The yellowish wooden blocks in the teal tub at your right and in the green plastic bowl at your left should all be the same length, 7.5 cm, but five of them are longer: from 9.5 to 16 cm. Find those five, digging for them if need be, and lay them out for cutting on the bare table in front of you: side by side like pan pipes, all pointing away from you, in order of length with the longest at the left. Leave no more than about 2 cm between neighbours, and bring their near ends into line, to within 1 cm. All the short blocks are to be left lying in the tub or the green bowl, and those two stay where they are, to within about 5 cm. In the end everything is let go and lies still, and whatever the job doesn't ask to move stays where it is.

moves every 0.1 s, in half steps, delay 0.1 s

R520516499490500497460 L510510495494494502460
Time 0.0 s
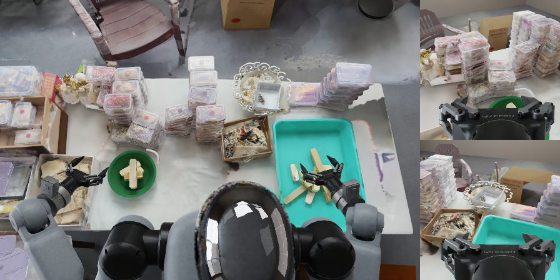C569 R599765336479556580596496528102e596729189 L402770333532559574592499461102e426740202

R540530498480500495460 L518520491488488501460
R554536501478500495460 L533524488484486501460
R558540499476500495475e603458529 L533526488484484503474e515484475
R556540499476502495487e633410525 L535522490486486503486e480444457
R558544495476500493495 L533522488486488503495
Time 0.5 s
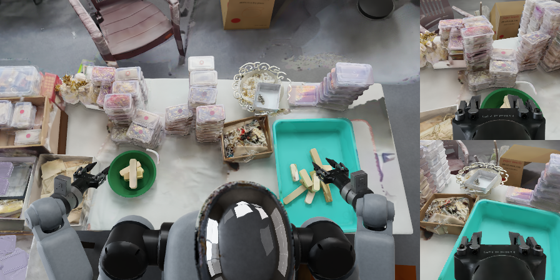C569 R609773336481569570596499528051e611725195 L406776331521568570597497474051e427735198

R559550491478498493500 L531526484484488503500
R564550493480500493500 L533532478480488503500
R542532494486502497500e557442529 L527520487488494501500e434412503
R542532494486500497500e552446533 L527518487488496503500
R552542493482500495500 L523522487486488503500
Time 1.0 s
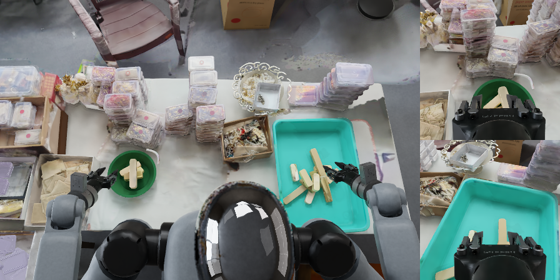C569 R622783335483580558596500528048e632708203 L412782328511577563599496487048e408707191

R562544495482502495500 L533522488486490501500
R540530498488500497500e540458538 L525516489490494501500e457458528
R518514499494500498500e531456526 L527520487488490501500e452466538
R506506496 L531526488484486503500
L535524488486490501500
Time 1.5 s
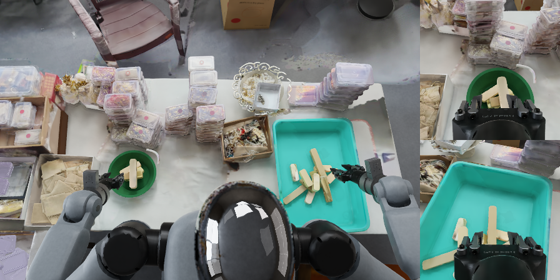C569 R631790334486586550596500528048e642699211 L416788325502584554600498500048e396697199

Re515466513 L522510495494496500500e468484534
Re519456517 L516508495494496502500e466478536
R502502496 L512512493492494504500
L518510495494494500500
Re515462517 L514508497494496500500e468478542
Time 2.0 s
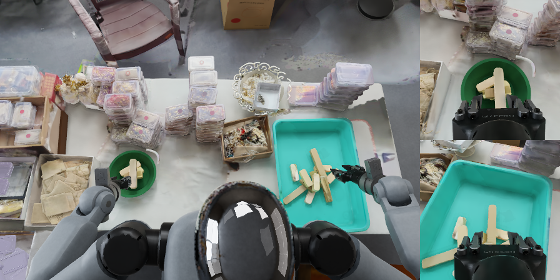C569 R631790334486586549596499528048e644694212 L420791323498588548600499506048e389696207

Re519452521 L512506499494496500500e459464552
L510506499496498502500
L508506496496496502500
L512506497e474474545
Re515460521 L510502501498498500500e471462549
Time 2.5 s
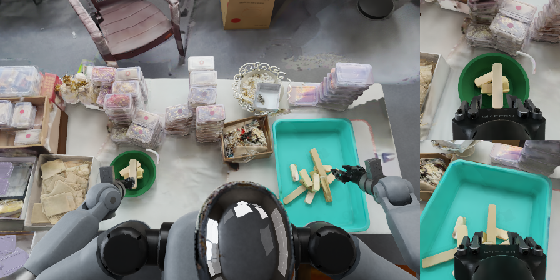C569 R631790334486586549596500528048e645689214 L423794322495590543599500512048e383693216

Re513464519 L504502498
hold
hold
hold
R501518484502500502494 L501508518496502500500
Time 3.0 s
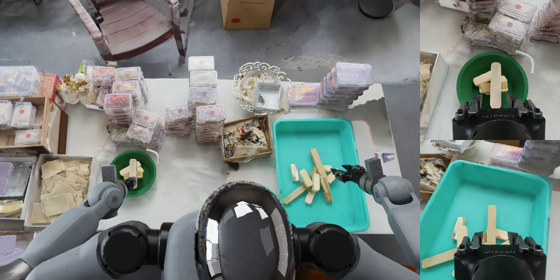C569 R631790334486586549596500528048e647685216 L424794322495591542599500512048e379688224

R504534466502500502494 L502518538490504499500
R507552444 L493528552488504501500e463478628
R507554442 L491534554486502501500e469466639
R507550446500502502500 L490534548488502501500
R507550444 L486538535494502502500
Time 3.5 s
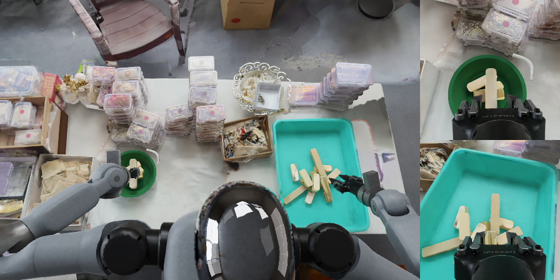C569 R631799325485585551596500529042e645684213 L426800331498595533600499509048e373684248

R509554442500502500500 L491546520
R509552444500502500500e485514475 L494546510
R506530464e485516479 L494544508
R505508490 L494544508
R502498504 L494536506
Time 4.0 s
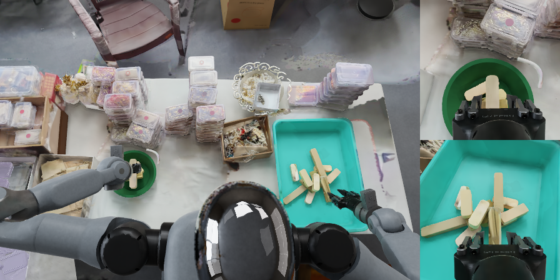C569 R632809314485585551596501528042e642686208 L425810337498595531600500509048e373678269

L494524502
L496512500498500500460
L498506500498500500460
L498502500498500500464
L498502500500500500475
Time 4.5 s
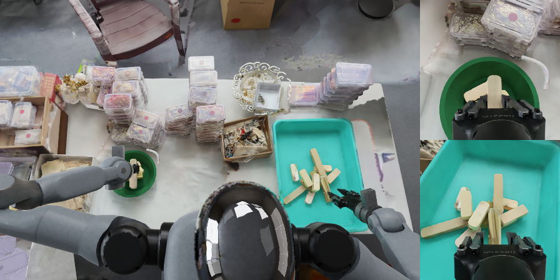C569 R632809314485584551596501528042e642686208 L424814337497595530600500509026e375676276

L498502500500500500475
L500502498500500500475
L500500498
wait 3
L500490500
L498478500
L502470502
L504472502
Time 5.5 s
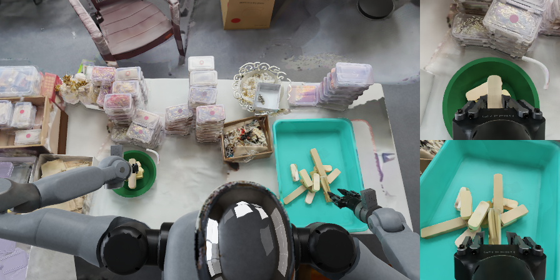C569 R632809314485584551596501528042e642686208 L423812337497595530600500509026e374677273

Re494508494 L506474504
Re494508492 L504478506
L504482504
L502484504
L502486504
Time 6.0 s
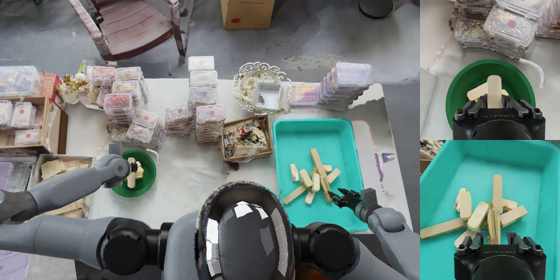C569 R632809315485584552596500528042e642686208 L424807337497595530600500509026e373678266

L502484506
L502484504
L504488504
L504494504
L502496504
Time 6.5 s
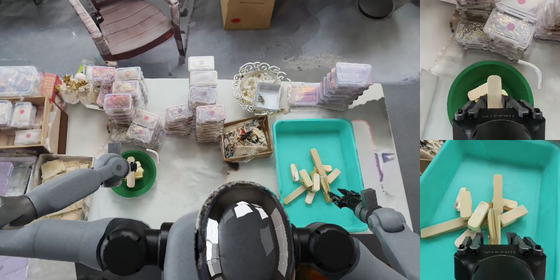C569 R632809315485584552596500528042e642687208 L424805337497595530600500509026e372679263

L502496504
L502496504
L502496504
L500498504
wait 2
R500512500502502494507 L528496503504502500490
R498526500505504486507 L556492503506502500490
R490530503505504486505 L576494494504504500490
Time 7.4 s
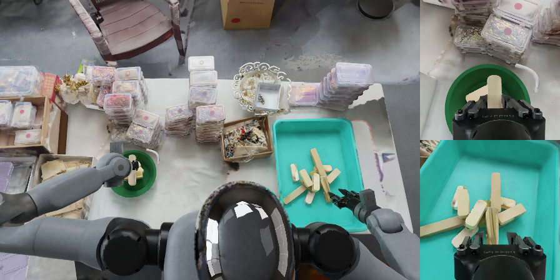C569 R634811314489584552596496526046e642688208 L427804339497594533600500509026e373678267

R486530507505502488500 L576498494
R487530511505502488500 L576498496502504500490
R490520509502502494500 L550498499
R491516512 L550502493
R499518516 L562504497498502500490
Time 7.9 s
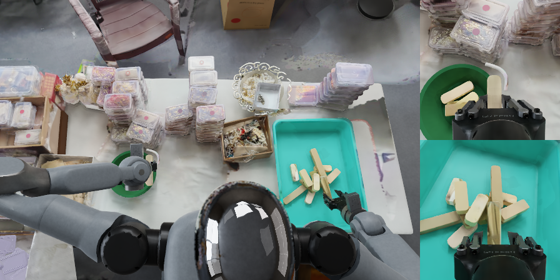C569 R632818315498584555596487523048e642692210 L444803338497594535600500507026e379674289

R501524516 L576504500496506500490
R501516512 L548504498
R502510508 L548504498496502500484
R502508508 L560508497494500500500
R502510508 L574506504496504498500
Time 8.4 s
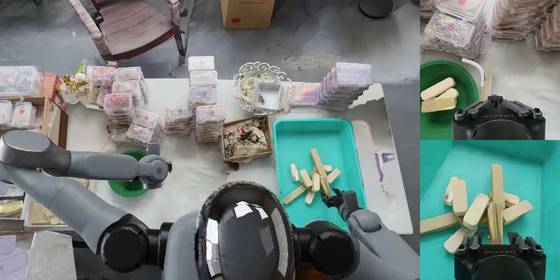C569 R631822318498584555596487523048e644696213 L459804337498595531600500505000e388675306

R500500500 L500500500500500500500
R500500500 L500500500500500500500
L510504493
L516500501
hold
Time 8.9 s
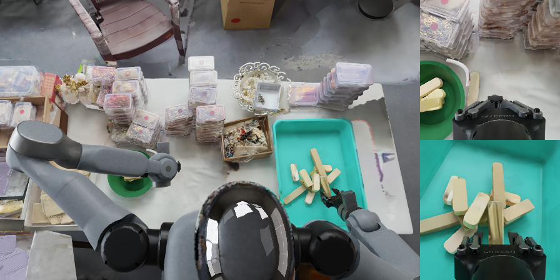C569 R631823318498584555596487523048e644696214 L466804337499595530600500504000e393677313

L498502500
L498502500
L498502500
R504500500498498502500 L491508490502500508538
R506498500496498504500 L485514479501502514538
R506502502 L482520461501506520530
R504506502 L478522455501506526512e573508568
R500506500500500500460 L479524447497506528500e588506577
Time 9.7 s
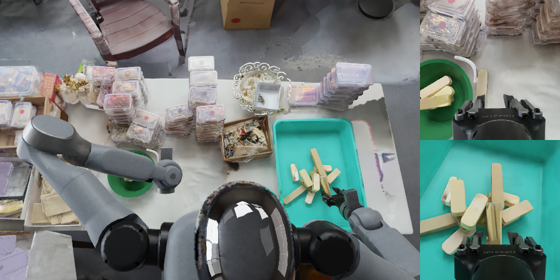C569 R632823319496584554596489524048e645696215 L461807333488594532599512503037e399679319

R500502500500500500460 L476522455495508528500
R500502500500500500463 L472526455493506528500
R500500500500500500472 L472526459493502528500e597520555
R500500500500500500472 L485514475495500516500e570504538
R500500500500500500472 L496502502
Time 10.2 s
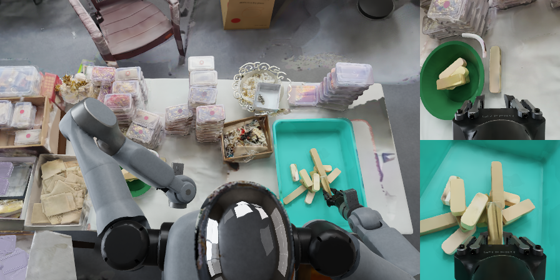C569 R632824319496584554596489524029e645696215 L456812321467590528594535498038e420683334

R500488500 L496500504
R500476500
R496454500 Le531480514
R496446498 Le537474518
R496452500 L502498506
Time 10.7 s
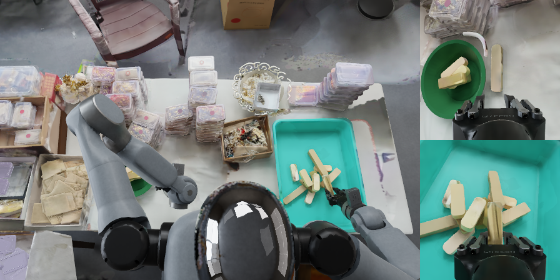C569 R632818319497584554596488524029e644693213 L455813321466590528593536498038e425682336

R496462500
R496468500
R498472500 Le529482512
R498478500 Le531482512
R498482500
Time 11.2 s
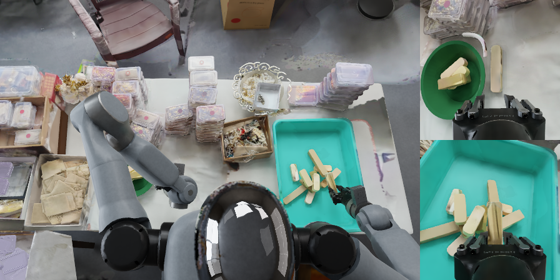C569 R632809319497584554596488524029e642689208 L455812321466590528593536498038e428680338

R496486500
R498486498
R498488498
R498488500
R496488500
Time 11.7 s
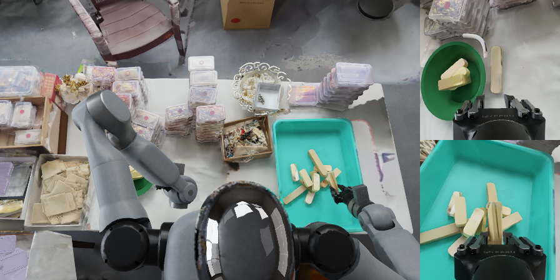C569 R632806319497584554596488524029e641688207 L455812322466590528593536498038e430679338

R496492498
R498496498
hold
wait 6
R473498511496502502490 L498520504504502500500
R447494519494504502490 L496538508508504498500
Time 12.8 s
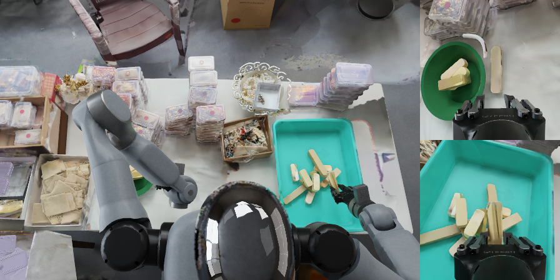C569 R632805319497585553597489524029e641688207 L455813322466589529593536498038e431679338

R424488532496500504490 L490542505506504500500
R422488532494502506490e531506552 L490538505506504500500
R426488532494502504490e539498566 L494538510506504500500
R447492521 L492528504
R447494519496500502490 L494520508
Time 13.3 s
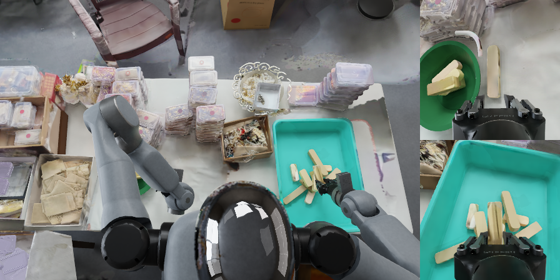C569 R616803325496588548598493520029e647689217 L453822324467588535593536496038e434687339

R441494523492504504490e536492580 L494522510e484516493
R424486532494500504490e543480608 L490524509e482520493
R451490522 L490516505
R449494517496500502490 L496510504
R439496519494504502490e527454640 L498510502
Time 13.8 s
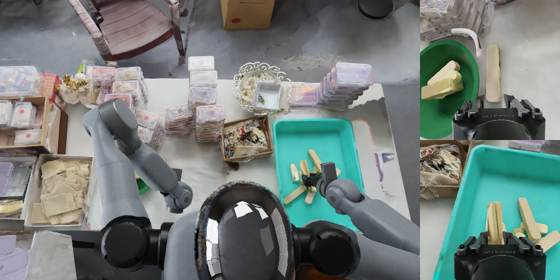C569 R602802329495590543598497517029e653687236 L452827326467588536593536497038e432691338

R427490524494500502490e518422693 L496510502
R453494514 L496506502
R454498508496498498490 L496504500500500494495
R440502501492504500490 L496504498501500490495
R422498506492498500490 L492502496499500490500
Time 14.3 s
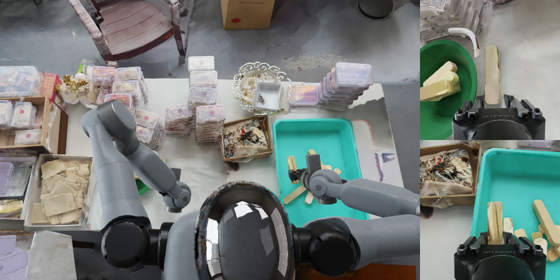C569 R588800333496592538599500512029e655675271 L452829327470588536594533496036e431691338

R448500505 L498502496498500492500
R448502499496500500490 L496500496498500498466
R440504493494506500490 L498500496498500500467
R420502494494502500490 L498500498500500500472
R446502495 L500500496500500500472
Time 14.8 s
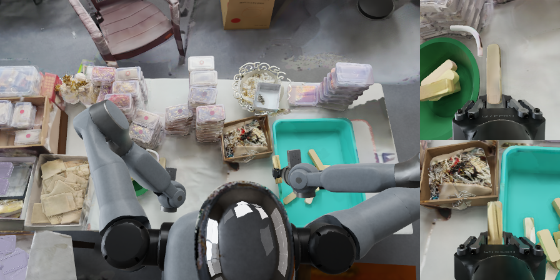C569 R574801333497594534600500509029e647673295 L451829327474590536595529496029e427690336

R446504495496498500490e465518556 L498500496500500500472
R440508489494504500490
R424506490494502500490
R450504495
R448508497496500500490
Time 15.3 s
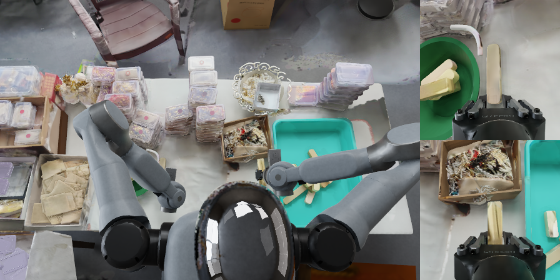C569 R559802329498596528600500506028e636678313 L451829326474590536596529496029e427690336

R442514491494506500490e426510568
R426514490496504500490e412510576
R452510498
R452514496498500500490 L506494500
R444522489494504500490e428516544 L510488501
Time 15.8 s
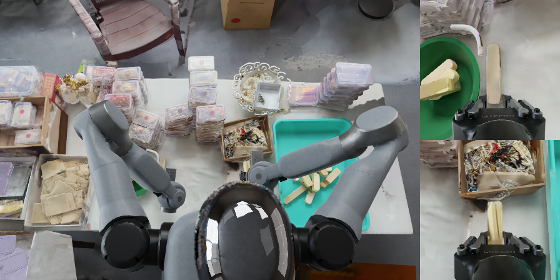C569 R544805327499597524600500503028e619683328 L451829326474590536595530496029e427689336

R431524486494504500490e411518550 L516484503
R454516498 L514488503
R458524496498502500490 L524482501498500492490
R450536491496504500490 L534472502497500486490
R438542491494504500490e429540522 L540468504497500484490
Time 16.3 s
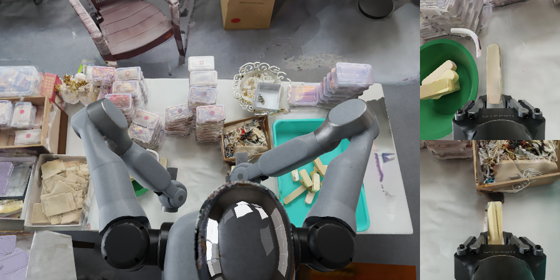C569 R530811323499598519600501500028e604688336 L454825326476591535596527497029e425687336

R460528496e449520515 L528480499499500490490
R480532507 L538474500497500482490
R492548504 L554462501494500470490e432460462
R496540502 L542468504497500476490e445470469
R500540502 L518486501500500492490
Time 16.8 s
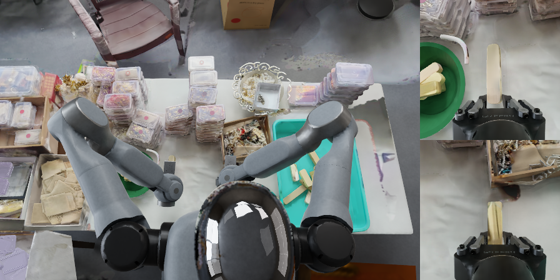C569 R523820322500599516600501498028e594696338 L464818326492595532599509496029e415679331

R500550504 L506496498
R504546500500500498506 L504498500
R504532502 L506500502
R500516504502500500514 L504500502
R502508502502500500508 L504498502
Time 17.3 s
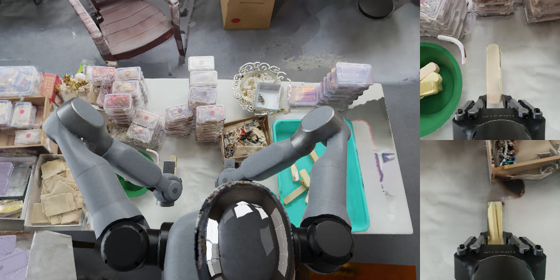C569 R523829322500599516600501498030e592702338 L465817326494595532600508496029e413678330

hold
hold
hold
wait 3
R500480500
R500460498
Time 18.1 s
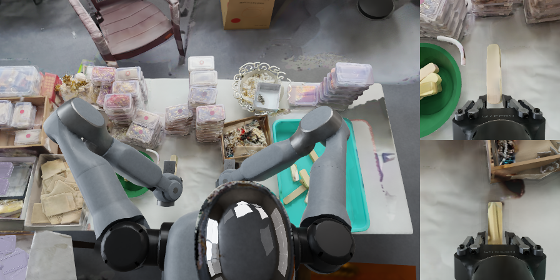C569 R523830322500599517600501498037e592702338 L465817326494595532600507496029e414678330

R502438498
R506428500
R504448500
R525464513500496500509
R551466523498494500509
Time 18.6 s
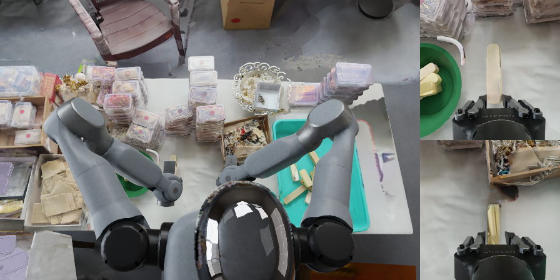C569 R524817322499599517600501499038e596693338 L465817326494595532600507496029e414678330

R559466531500496500506
R559470529
R561474529500496500500
R562474531500494500500
R567476529500496498500
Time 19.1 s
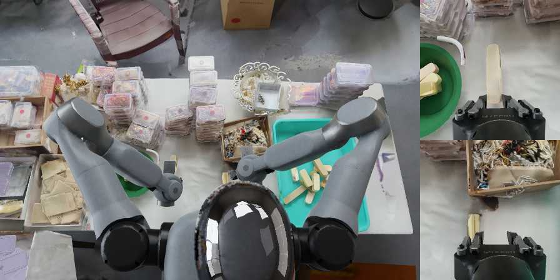C569 R538810329498599516600501504045e611681333 L465817326494595532600507496029e414678330

R569478526500496498500
R567480523500494500500
R569482520
R573482516500496500500
R571484514
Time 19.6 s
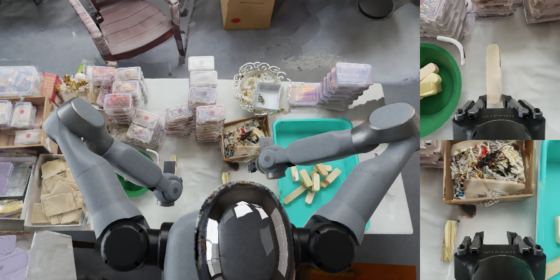C569 R555805335498599516600501510045e625671323 L465817326494595532600507496029e414678330

R572486510502496500500e559480437
R572488508502494500500e560486431
R572490502
R572492508504498500500
R574496510508496500500
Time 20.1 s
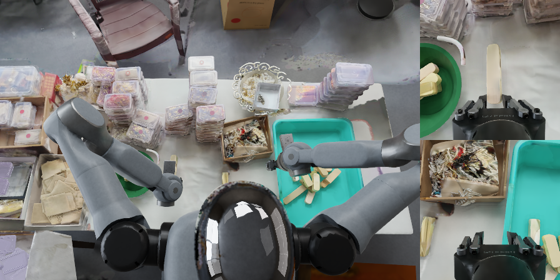C569 R573802337497598517599501515045e639666307 L465817326494595532600507496029e414678330

R574498506508496500500
R574502508508498502500
R573506512508498502500
R573506512508498500500
R571508516508498500500
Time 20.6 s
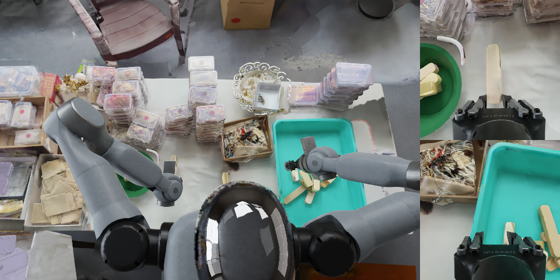C569 R591803339494597524598500521045e649665288 L465817326494595532600507496029e414678330

R571512518508498502500e526520427
R573514518508498502500e521522433
R573516516506498500500
R573518518504496500500
R567516517
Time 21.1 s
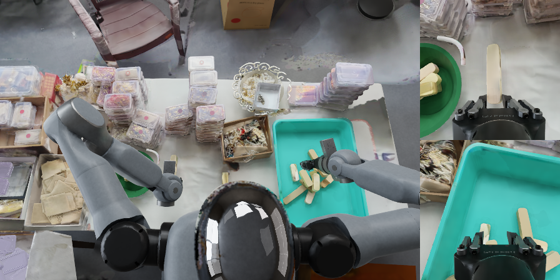C569 R606806343492595530597500526045e654669274 L465817326494595532600507496029e414678330

R549510513
R538506510500498500500
R534506510
R538508510e497492510
R530506508500500498500e497490512
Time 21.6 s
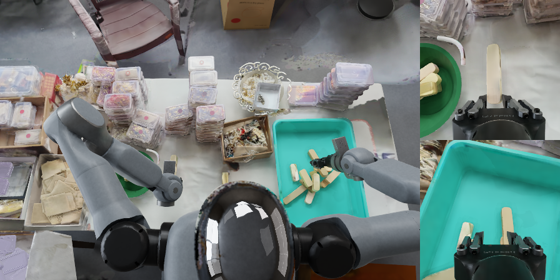C569 R618809346490595530596501528045e655669272 L465817326494595532600507496029e414678330

R524504507
R518502509502498500500
R514502505
R514504503
R512502503
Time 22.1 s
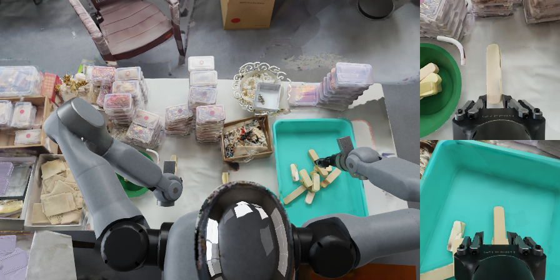C569 R623810347490595530596501530045e654668273 L465817326494595532600507496029e414678330

R512502503
R512502505e498496508
R508502504500498500500e498494508
R504502500
hold
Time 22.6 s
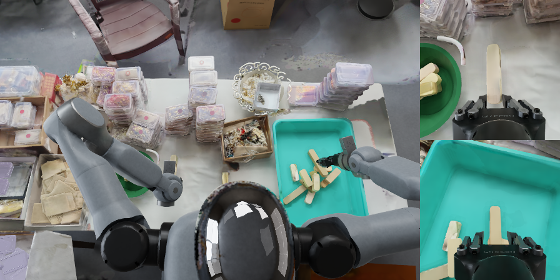C569 R625811348490595530595501530045e654668274 L465817326494595532600507496029e414678330

hold
hold
R500522506492500496500 L524500493498500498490
R501544512484500493500 L549500486496498498490
R501546514484498493500 L567500483496498496490
R502542508486498495500 L571500484496500496490
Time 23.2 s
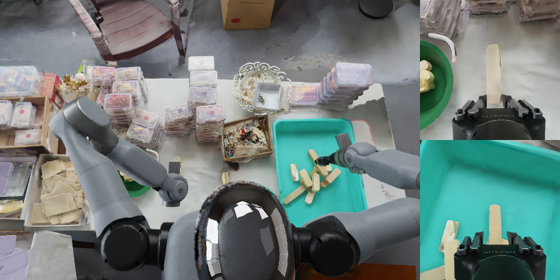C569 R625816349492597524595500530045e651668285 L472817324495595530600506497029e418680333

R502536502488500495500 L565500485496500498490
R502528502492500496500 L565500485494498498490
R502522502 L567502485494498498490
R502518502496500498500 L567502487494498496490e549518517
R500510502498500500460 L565502487494498496490e549518515
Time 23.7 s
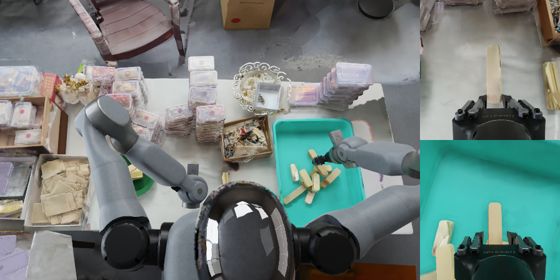C569 R626824350495599516595500530045e646670297 L489816319497597524600504497029e429687338

R500502502500500500460 L569500489496498498490
R502502500500500500468 L567500487496498498490
R500502500500500500474 L567500487
R500500498500500500474 L565502487500498498490
R500500498500500500474 L567502485502498496490e538546500
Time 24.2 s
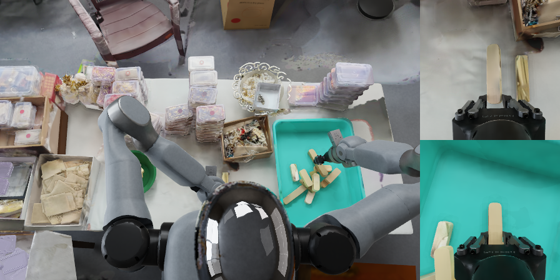C569 R625825350495599516595500530027e645671299 L505816315499598521600502498029e441692341

L536502494e514534497
L510502499
R500488498 L498502506
R500476498 L498502504
R500456502508500502490
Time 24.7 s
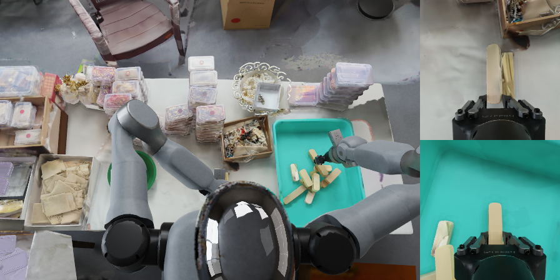C569 R626823350495599516595500531027e646670297 L513816312501598521600500498029e446697341

R500448504514500505490
R496456498512502507490
R494462500510502505490
R496468502510500505490
R496474502508500504490 Le490506497
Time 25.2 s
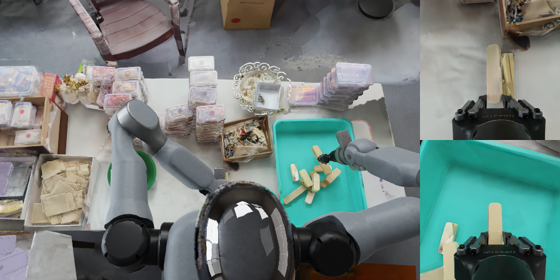C569 R626813351493597525595499531027e651666284 L513816313500598522600500499029e446698341

R498478500506502502490e507492472 Le490508497
R496480502506500502490
R496486500
R498488500504500502490
R498488500
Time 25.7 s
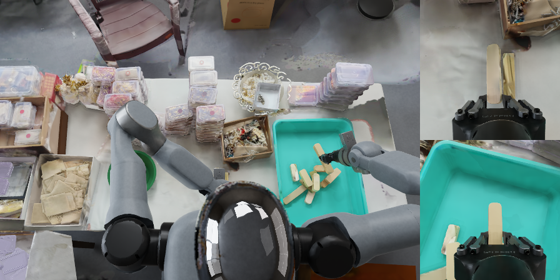C569 R626808351491595530595499531027e653665277 L513816313500598522600500499029e445698340

R498488500502502502490
R496488500504500502490
R496492500
R496498498e498492506
Re495490510
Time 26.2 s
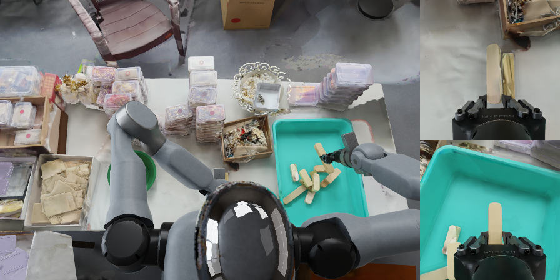C569 R626806351490594532595499530027e654666272 L513816313500598522600500499029e445699340

hold
hold
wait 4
L498512502500498500490
L494524502
L494538502
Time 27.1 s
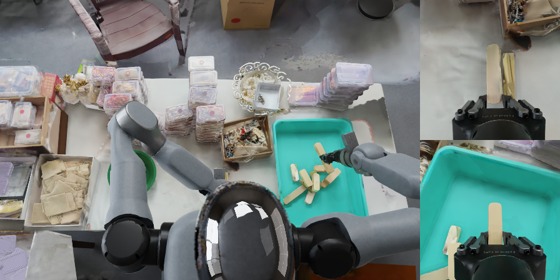C569 R626806351490594532595500531027e654665274 L513818313500598522600500500029e445699340

L498544500
L500538502500500500506
L498530504
R474496497502502500490 L498522502
R448490491504504502490e502502494 L500520502
